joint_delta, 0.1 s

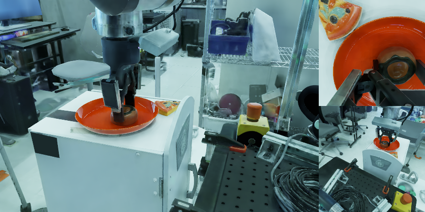R joints 49 19 -47 -133 24 144 -22, 519 6 21, 0 0 -100, -10 99 0, 59. Camera 242 476 278, 35 -84 -41, -92 -38 0

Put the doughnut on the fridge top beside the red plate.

R513482482503477484516460
